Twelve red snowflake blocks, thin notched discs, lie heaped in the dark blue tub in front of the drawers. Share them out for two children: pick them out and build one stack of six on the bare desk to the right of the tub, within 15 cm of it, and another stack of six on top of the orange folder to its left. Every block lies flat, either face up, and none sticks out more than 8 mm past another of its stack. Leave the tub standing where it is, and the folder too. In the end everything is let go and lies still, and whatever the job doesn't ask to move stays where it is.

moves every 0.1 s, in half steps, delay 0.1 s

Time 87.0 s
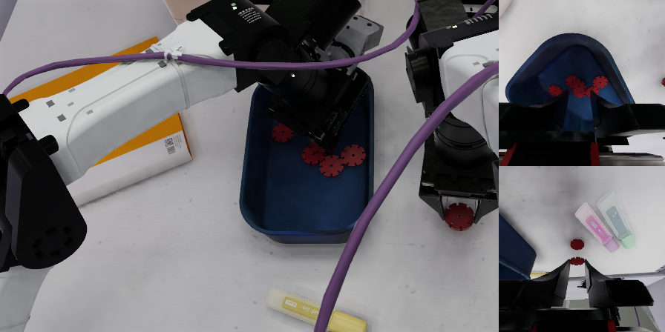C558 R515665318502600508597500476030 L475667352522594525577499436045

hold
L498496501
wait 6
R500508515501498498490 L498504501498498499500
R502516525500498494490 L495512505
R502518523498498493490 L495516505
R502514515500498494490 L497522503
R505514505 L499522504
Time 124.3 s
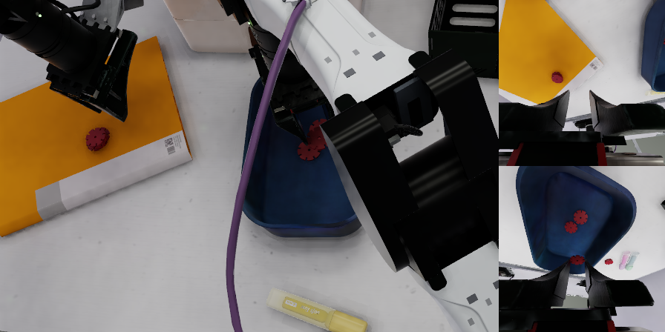C558 R481654340498600504598501521030 L413645358515597521588496452041

R642426424520562503490 L647464454508506502500
R634440434526558505490 L653466477508504502500
R607478448524546502490 L658478499511504499500
R586514457520536501490 L656494504511504499500
R549538480520522501490 L648504504512502495500
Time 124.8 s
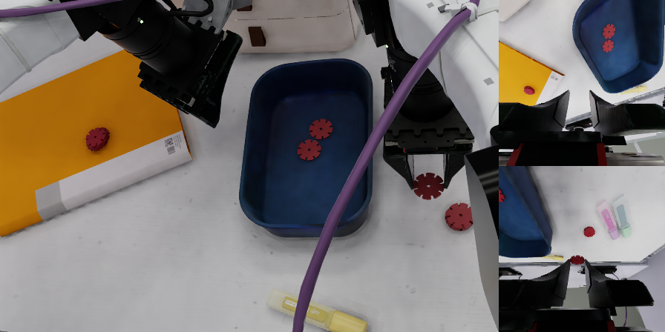C558 R509651320501600501599499485030 L447642350520596521580497440041

R523550500520512501490 L648500511515502492500
R509536521525508500490 L601538517509498498500
R506520533527508501490 L556578521502496507500
R507504537525508500490 L510600515496492514500
R508494533520508501490 L501596519499492512500
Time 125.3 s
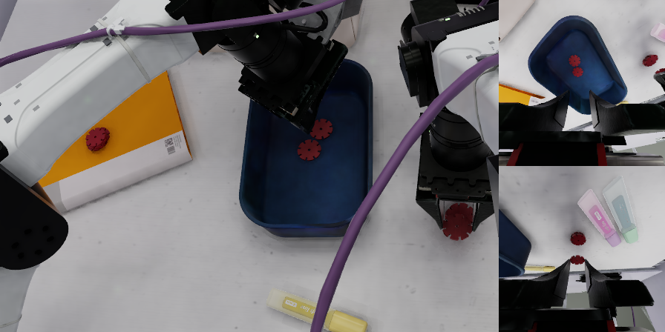C558 R514664315501600502598500479030 L471652349523595521576496435041

R509484527516508500490 L502574517502494507500
R509480521515506500490 L504556518505494505500
R505478514511506499490 L506538516506494502500
R503478511511504499490 L504528516508496502500
R503476511509504498490 L501516513508496502500
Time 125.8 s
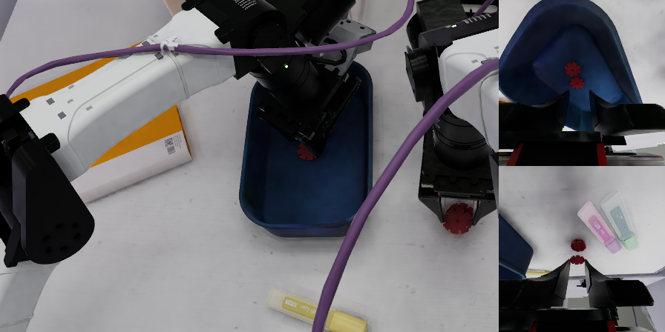C558 R514666317500600506597501478030 L471666349518597517576497436041

R504476509509504498490 L501506513508496502500
R504476509509504498490 L499502512506496502500
R503478511509504498490 L497500510506496502500
R501478511508502500490 L497500510506496502500
R502484509506502500490 L497500510506496502500
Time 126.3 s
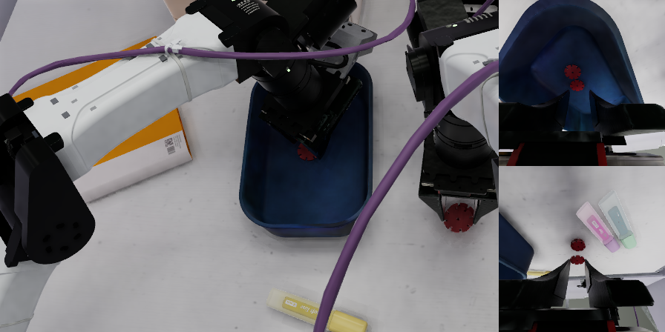C558 R515665318501600507597501476030 L472667350518597518577498436041

R500490506 L497500510506496502500
R500494506 L498498506
R499496504 L499498504
hold
L500496500
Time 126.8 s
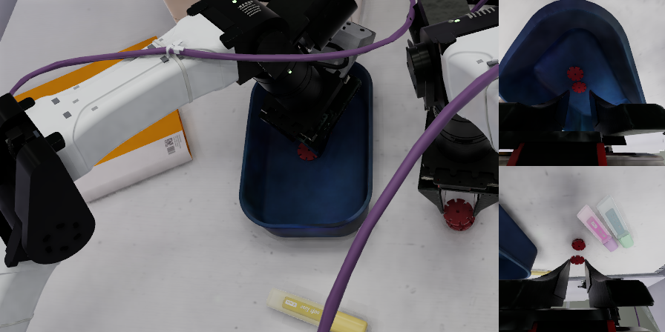C558 R515663319501599510597501476030 L471668351517596520578500437041

R501502496 L502496501
L501496498
L502496499
L502496499
L502494499
L501496498
R504510509504500499490 L499502504498500499500
R509520521509500496490 L498510508
R507520520507498496490 L498514508
R507520514505498497490 L498518508
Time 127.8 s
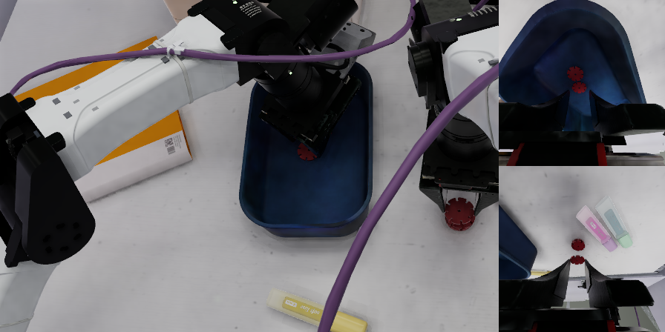C558 R515663320502599511597501475030 L471668351516596521578500437041

R503528505 L498522506
R502538501 L497524505
R503544497 L495522505
R503548495 L495518505
R502544494 L495518505
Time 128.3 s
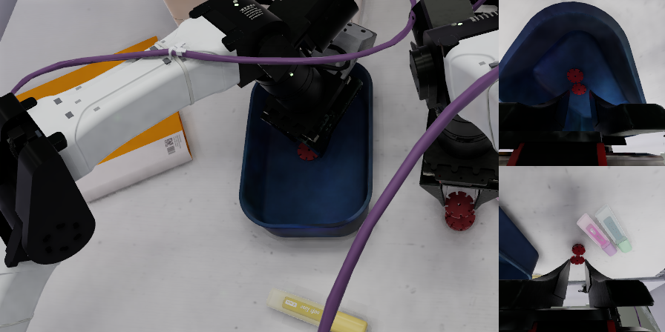C558 R516665322502599515597502475030 L472669351517596521578500437041

R501540496 L495518503
R503534497 L493518502
R502530494 L496516501
R502528492 L496516499
R503528490 L498510499
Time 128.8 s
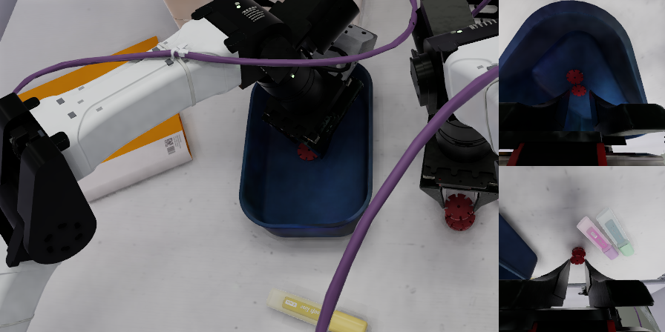C558 R516667322502599515597502475030 L472670351517596521578500437041

R502526492
R502526492
R502524492
R502516494
R500506500
